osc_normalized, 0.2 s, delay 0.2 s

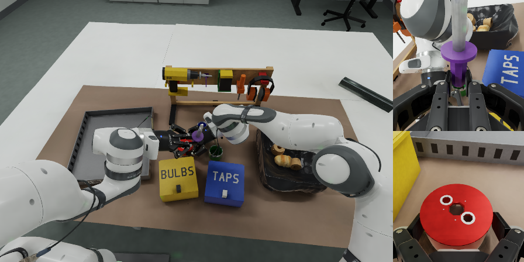R 518 123 21, -28 80 -54, 94 33 1, 87. L 435 67 214, 37 -82 -44, -93 -30 -21, 22. Camera 17 7 866, 58 7 -81, 10 -100 -1

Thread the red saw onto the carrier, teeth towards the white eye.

[0.000, 0.000, 0.000, 0.000, 0.000, 0.000, 0.13, -0.042, -0.145, 0.183, 0.027, 0.025, -0.188, 1.00]
